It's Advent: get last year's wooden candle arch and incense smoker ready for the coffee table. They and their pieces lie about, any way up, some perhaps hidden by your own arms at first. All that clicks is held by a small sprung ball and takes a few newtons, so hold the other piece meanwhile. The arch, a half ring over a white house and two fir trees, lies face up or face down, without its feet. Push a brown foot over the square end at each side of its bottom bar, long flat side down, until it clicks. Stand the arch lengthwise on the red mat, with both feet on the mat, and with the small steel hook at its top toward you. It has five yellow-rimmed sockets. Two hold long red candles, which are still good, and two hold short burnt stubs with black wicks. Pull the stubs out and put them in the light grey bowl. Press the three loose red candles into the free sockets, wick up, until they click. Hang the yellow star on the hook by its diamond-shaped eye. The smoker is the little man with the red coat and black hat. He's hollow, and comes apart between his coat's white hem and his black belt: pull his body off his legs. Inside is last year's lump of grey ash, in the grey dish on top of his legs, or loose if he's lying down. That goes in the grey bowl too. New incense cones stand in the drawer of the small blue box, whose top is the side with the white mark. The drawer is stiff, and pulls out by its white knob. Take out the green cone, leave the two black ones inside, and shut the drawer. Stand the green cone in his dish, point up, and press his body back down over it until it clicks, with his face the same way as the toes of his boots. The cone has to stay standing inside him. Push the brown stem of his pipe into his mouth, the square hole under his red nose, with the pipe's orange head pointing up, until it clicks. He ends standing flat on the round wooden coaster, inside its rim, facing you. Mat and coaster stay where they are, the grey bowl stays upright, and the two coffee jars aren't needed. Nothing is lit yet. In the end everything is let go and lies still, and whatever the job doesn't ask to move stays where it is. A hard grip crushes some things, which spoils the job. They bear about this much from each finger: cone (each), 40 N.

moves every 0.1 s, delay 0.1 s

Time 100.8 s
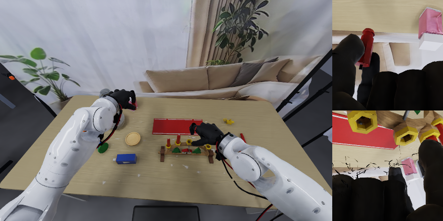C548 R533626324424565504497503400034e613588223 L461608361561576522468499595012e409606249

L468513513499493500494
L468517514500493500494
L470519512499493501494
L473522511499494500494
L473524511499494500494
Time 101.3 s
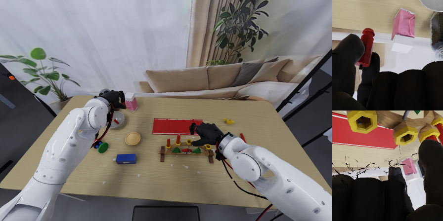C548 R533626324424565504497503400035e613588223 L445615368558576530456498590012e409606248

L474528510499494500494
L476528510499494500494
L476530509499494500494
L476530509499494500494
L485520504499497500494
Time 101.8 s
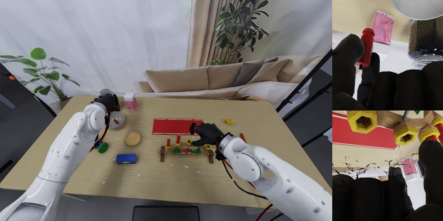C548 R533626324424565504497503400035e613588223 L433626373555576535447499585012e410608247

L485520505499497500494
L480524509500495500494
L476529510499494500494
L485517506499497500494
L486518505499497500494
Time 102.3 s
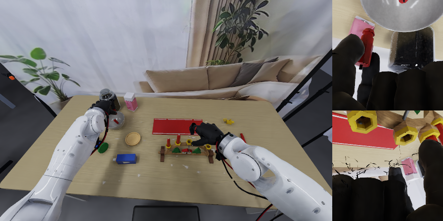C548 R533626324424565504497503400035e613588223 L424638377552576538440500580012e413608249

L482524508500496500494
L481529507499496500494
L487528505499497500494
L492527503
L495525501499499500494
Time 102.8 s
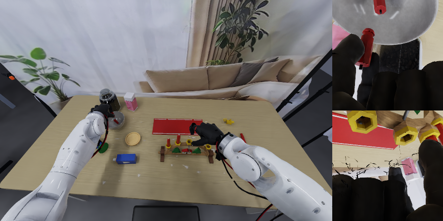C548 R533626324424565504497503400035e613588223 L417648380550576541436500577012e415609252

L497516500
L500512500
L500512501
L501514500
L501513498
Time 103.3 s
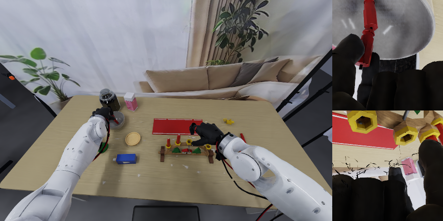C548 R533626324424565504497503400035e613588223 L416655382549576542436499576012e417609253

L502515496
L502518495
L502520494
L503523493497500500494
L504522491496500500494
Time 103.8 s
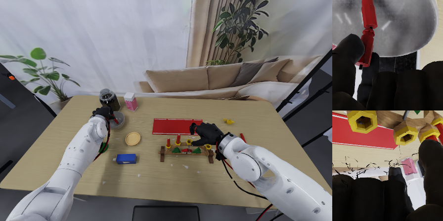C548 R533626324424565504497503400035e613588223 L415655384548575546435495576012e418609255

L505521490495501499494
L501509496
L499502499
hold
hold
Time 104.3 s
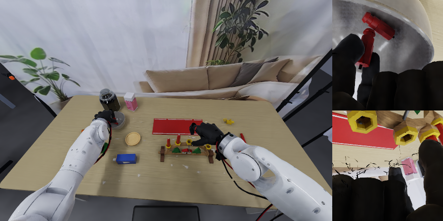C548 R533626324424565504497503400035e613589223 L416661381549576542436500577012e419609254

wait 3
R497510500 L500500500500500500518
R493520501 L501500500500500500518
R492524500 L501500500500500500510
R493520500
R495514500500500501500 L500485500
R496510500 L501470500
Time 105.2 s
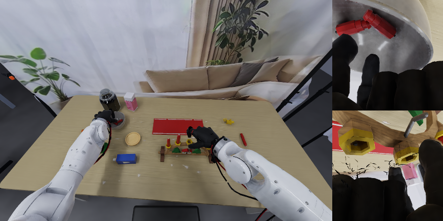C548 R530634325424565505497504400035e610592223 L416660381549577541436500577021e418609254

R498505499 L500475501
R499503499500500501463 L501478496501501500500
R499502500500500501463 L501477490499502500500
R499503500500500500480 L503480479501505499500
R500503499500500500480 L506489469501507499500
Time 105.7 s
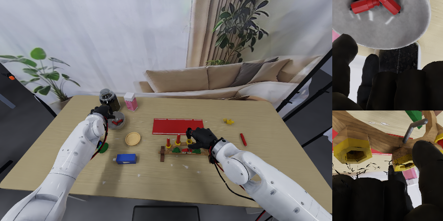C548 R529636325424564505497504400026e609593223 L417647378551576540438500578021e414609249

R500503499499500500480 L506500468499507499500
R500503499 L506499469500508499500
R500503499 L506500466501508499500
R500502499 L507501463500508499500
R500502499 L504502476500505500500
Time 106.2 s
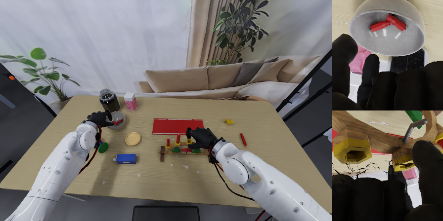C548 R529636325424564505497504400026e609594223 L421646362558574533450501586021e407609234

R500500499 L503501477500505500500
R500497499 L506499470500508499500
R500495499 L506500467500508499500
R500495500 L503501477500505500500
R500493500 L503501481500504500500
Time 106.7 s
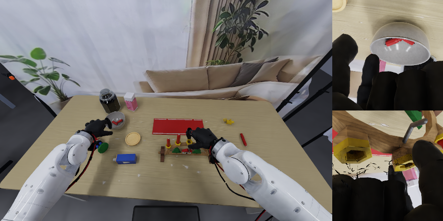C548 R529636324424565504497503400026e609593223 L424646348562574526460501592021e402606221

R500492501 L504500482501504499500
R499492501 L503501483500504499500
R499492501 L502501486500503500500
R499492501 L501499489500502500500
R499493502 L501500491500502500500
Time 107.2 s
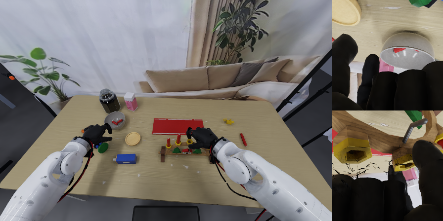C548 R529634324424565504497502400026e610593223 L426646340565573523466501594021e400603215

R499494502 L501500492
R499494502 L501500493500502500500
R499493502 L501499493e495494496
R499492502 L500499493501502500500
R499495501 L500500496
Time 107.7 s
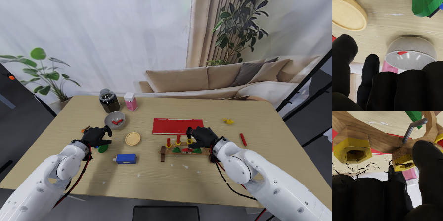C548 R529633324424565504497503400026e610593223 L427646336566572521470501595021e399601212

R500498500
hold
R500498500
hold
hold
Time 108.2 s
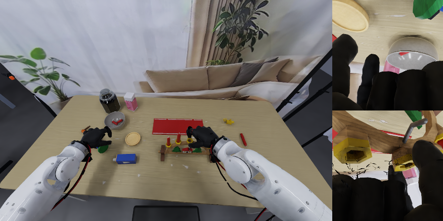C548 R529633324424565504497503400026e610593223 L427646335566572520471500596021e398601211

hold
hold
R498496513499500500490
R496492526497500500490
R495492533
R495495534499500500490
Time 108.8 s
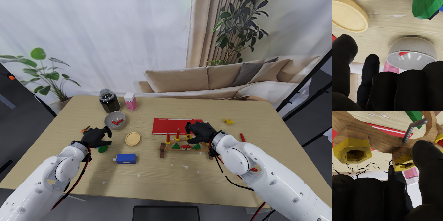C548 R528630332424565503497501400026e607596230 L427646335566572520470500596021e398601211

R495499533
R495499534
R494500533
R494501533
R495501533
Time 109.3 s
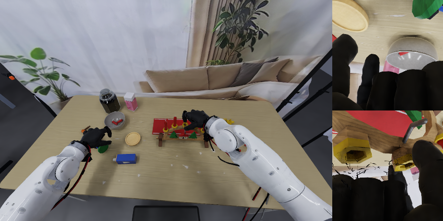C548 R525630347424565502497500400026e600600242 L427646335566572520470500596021e398601211

R495501533
R495501533500499500490
R495501531
R498501521
R497501517
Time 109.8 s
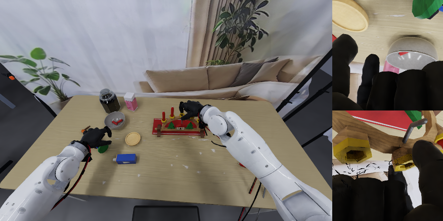C548 R523630362423564502498500400026e592602255 L427646335566572520470500596021e398601211

R497501516
R497500516
R498501514
R498501508
R498502506
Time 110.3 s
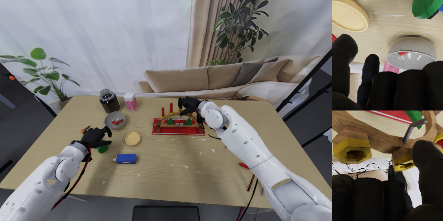C548 R522630370423564502498500400026e588601261 L427646335566572520470500596021e398601211

R498503507
R498503508
R499502508
R498502507
R499502506
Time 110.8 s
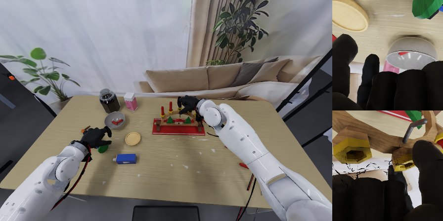C548 R521631373424564502498500400026e586600263 L427646335566572520470500596021e398601211

R499501503
hold
hold
hold
R499502501 L513502508499502501500
R499504500 L525503517499504503500
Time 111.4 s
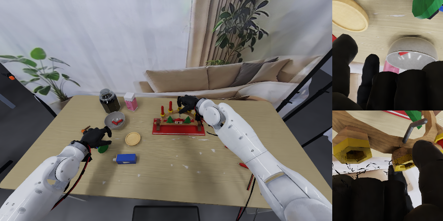C548 R521631374424564502498500400026e586600264 L427646336566573520471500596021e399601212

R499505500 L530502520500504503500
R500505500 L530503520500504503500
R500505499 L531504520500505503500
R500505499 L531503519500505503500
R499505499 L530503520499505503500
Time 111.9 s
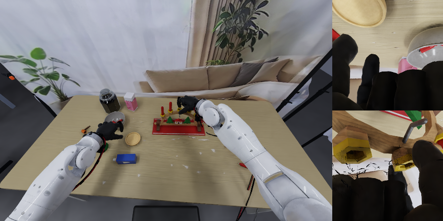C548 R521633374424564502498500400026e585601264 L441648345562577515478499598021e402606224

R500505499 L531503521499505503500
R500504499 L530502520500504503500
R500505499 L531503519500504503510
R500505500 L532504520499505503510
R500505499 L531503520499505503505
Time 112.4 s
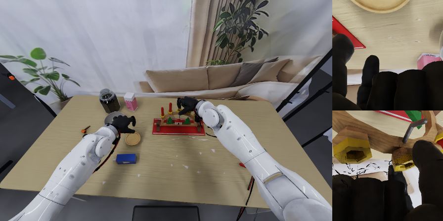C548 R521634374424564502498500400026e585601264 L455650355558581509486499599027e409609237

R500503499 L530502520500505503509
R499502499 L531503520500505503508
R500502499 L531504519499504503500
R500502499 L530503519499504503500
R500502499 L528503517500505503500
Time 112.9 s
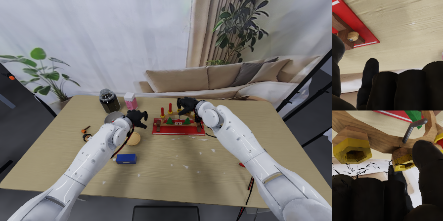C548 R521635374423564502498500400026e585601264 L470652366554584504494499600036e417610251

R500502499 L524502515500504503500
L519502512499503502500
L512501507
L509504504
L509507503500501501500
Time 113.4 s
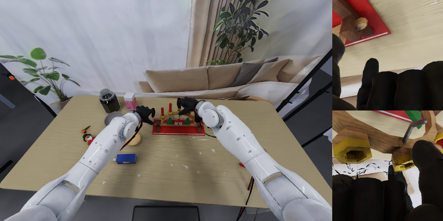C548 R521635374423564502498500400025e585601264 L479653372552586501499500600036e424608260

L510507503
L508506502
L507506502500501501500
L507505502
L507504502
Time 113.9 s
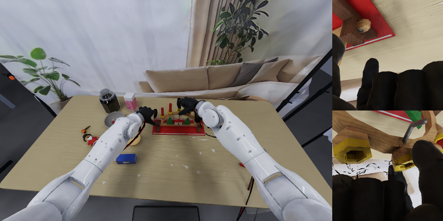C548 R521635374423564502498500400025e585601264 L482656373550586500500500600036e427608262

L507504502500501501500
L505503501
L503501500
L502500499
L502500499
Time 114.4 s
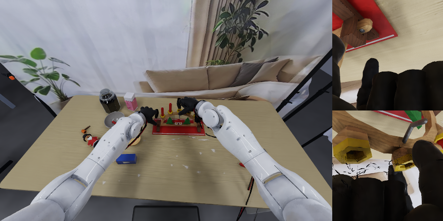C548 R521635374423564502498500400025e585601264 L483657374550587500500500600036e428608263

L502500499
L502500499
L502500499
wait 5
R500500500499500500519
R499500501500500500519
R499500501500500500514
R500497502
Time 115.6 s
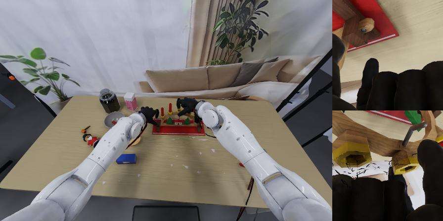C548 R521636374424565501498499400034e585601264 L484657374550587500501500600036e429608263

R501482502
R502467502
R516464504502500499500
R529472503
R522485503
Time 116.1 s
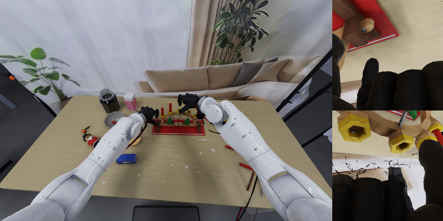C548 R524627374424565500499499400035e588599264 L484657374550587500501500600036e429608263

R522492502502501499500
R529495501501500498500
R539495502501501497500
R525496502
R524501502
